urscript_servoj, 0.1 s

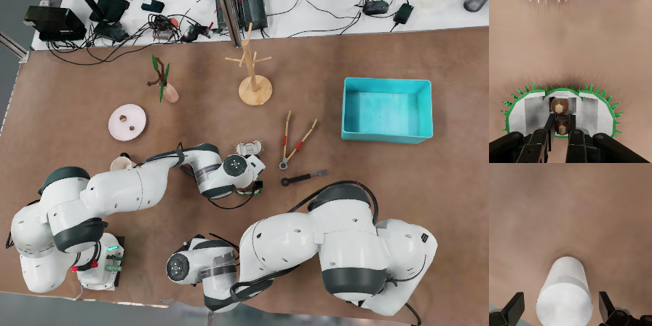R joints 55 22 38 -123 -16 137 64, -40 27 96, -4 -3 -100, 64 -77 0, 85. L joints -65 38 -2 -100 2 137 -69, 267 -78 36, 0 0 -100, 3 -100 0, 19. Camera 31 -244 1247, 27 15 -95, 4 -99 -14
servoj([0.9515, 0.3767, 0.6688, -2.1477, -0.2780, 2.3950, 1.1166]) # right
rq_move(9) # right
servoj([-1.1432, 0.6643, -0.0387, -1.7427, 0.0411, 2.3833, -1.2126]) # left
rq_move(201) # left

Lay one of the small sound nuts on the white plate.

servoj([0.9496, 0.3691, 0.6706, -2.1580, -0.2767, 2.4009, 1.1125]) # right
rq_move(10) # right
servoj([-1.1425, 0.6412, -0.0397, -1.7454, 0.0400, 2.3616, -1.2119]) # left
rq_move(255) # left
